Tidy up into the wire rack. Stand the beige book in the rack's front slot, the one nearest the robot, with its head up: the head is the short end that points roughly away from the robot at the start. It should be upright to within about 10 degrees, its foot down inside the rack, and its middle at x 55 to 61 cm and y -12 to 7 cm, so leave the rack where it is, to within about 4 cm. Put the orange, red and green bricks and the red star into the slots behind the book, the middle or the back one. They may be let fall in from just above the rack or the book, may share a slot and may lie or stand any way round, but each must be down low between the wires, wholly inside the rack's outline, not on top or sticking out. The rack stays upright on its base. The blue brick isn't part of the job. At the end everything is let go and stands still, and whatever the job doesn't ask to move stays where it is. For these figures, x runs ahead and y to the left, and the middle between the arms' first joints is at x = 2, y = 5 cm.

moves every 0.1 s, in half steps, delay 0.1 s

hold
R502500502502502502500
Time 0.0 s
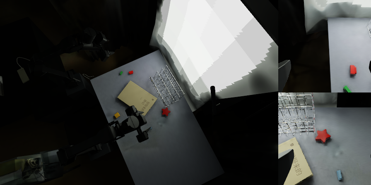C574 R510732276569566531541500409087 L454730388570563532541500409086

R507504505508506507500
R509502506512510508500
R514506509515512511500
R517508511515514515500
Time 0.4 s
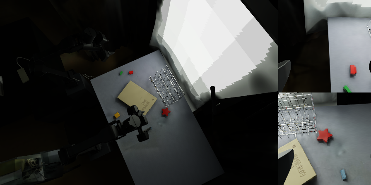C574 R511733277567567531536506407087 L454730388570563532541500409086

R519510510518518517500
R521512514520520518500
R524514515523522522500
R526514517525524523500
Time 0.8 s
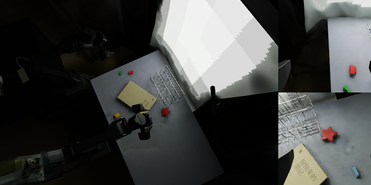C574 R515735279563571531522521405087 L454730388570563532541500409086

R528518517528528525500
R530522516528532527500
R530524518528534527500
R530526518529534529500
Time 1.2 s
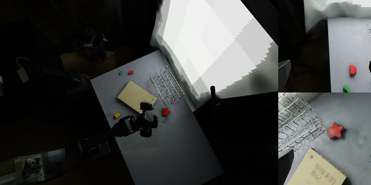C574 R520740282557576531496540408087 L454730388570563532541500409086

R533530520529536531500
R533532520527538531500
R533534520527540531500
R535538519527542533500
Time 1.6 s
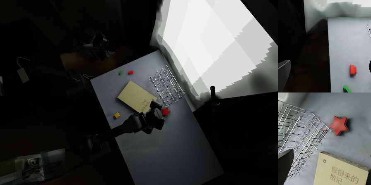C574 R526746286549582531463551422087 L454730388570563532541500409086

R533538520527544533500
R532540518525544531500
R530542516523544532500
R530546516523544532500
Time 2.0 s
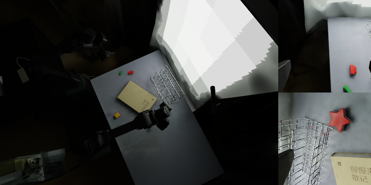C574 R532755289540587531431550448087 L454731388570564532541500409086

R528546517523546532500
R527546513521546530500
R525546513519544531500
R523544511516542529500
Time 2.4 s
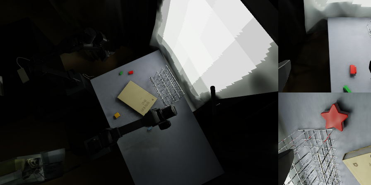C574 R537765292531590531409538481087 L454731388570564532541500409086

R519544512514540528500
R518544508514538526500
R516542509511536524500
R514540507511536522500
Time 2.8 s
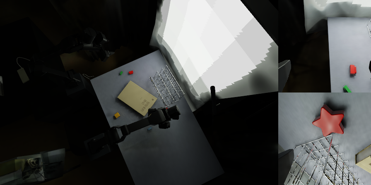C574 R541774294522592531403520510087 L454731388570564532541500409086

R514534507509532521500
R511532506508528519500
R509528504507524515500
R507524505505522513500
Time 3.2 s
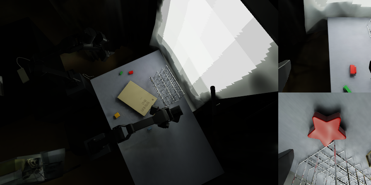C574 R542782295516594531405506532087 L454731388570564532541500409086

R507518503504518509500
R504512501504512507500
R502508502501506504500
hold
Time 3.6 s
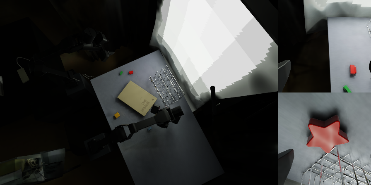C574 R543785295514594531409499542087 L454731388570564532541500409086

hold
hold
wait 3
R503508505
R504516507
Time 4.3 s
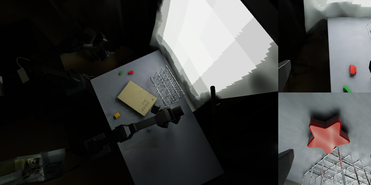C574 R543786295514594531410499543087 L454731388570564532541500409086

R503514505
R503514503
R501514506500498500500
R503516505
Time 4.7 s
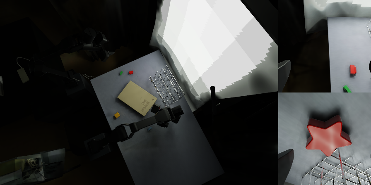C574 R544788297514594531410499543087 L454731388570564532541500409086

R501516504
R503514503
R503512503
R501512504
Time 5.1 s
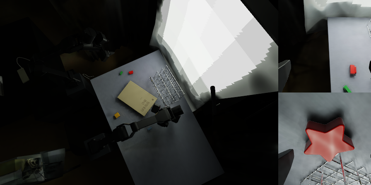C574 R544791297514594531409499542087 L454731388570564532541500409086

R500512502
R500512502
R500510500
R500510502
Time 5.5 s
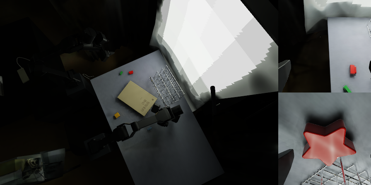C574 R544794298514594531409499542087 L454731388570564532541500409086

R502510502
R500508502
R500508502
R500510500
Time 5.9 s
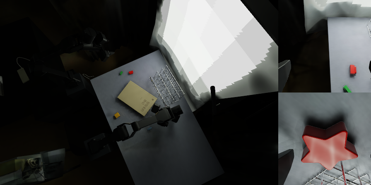C574 R545795298513594531409499542087 L454731388570564532541500409086

R500510500
R500510502
R502508500
R502508500
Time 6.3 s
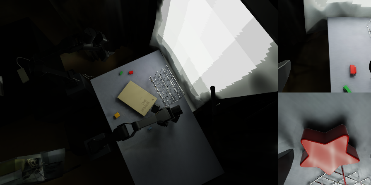C574 R545797299514594531409499542087 L454731388570564532541500409086

hold
hold
hold
hold
R500500500500500500460
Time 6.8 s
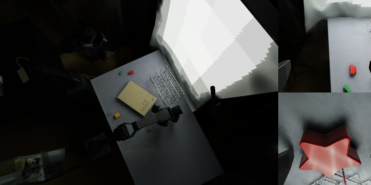C574 R545798299513594531409499542087 L454731388570564532541500409086

R500502498500500502460
R500500500500500500460
R500500500500500500460
R498504500500500500460
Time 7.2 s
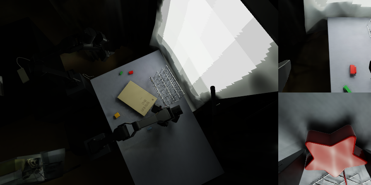C574 R545798299513594531409499542059 L454731388570564532541500409086

R500500500500500502460
R496480493500500500490
R493462487502502498490
R487434478503504495490
